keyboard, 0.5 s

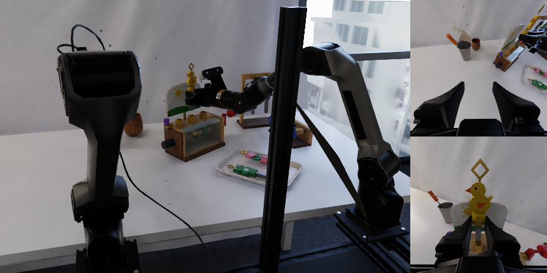R -41 320 1095, -69 10 72, 72 0 69, 24. L -246 291 842, -1 65 76, 100 -1 2, 60. Camera 528, 0 40 92, 100 0 0

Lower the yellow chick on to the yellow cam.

R> a1 f12 x24
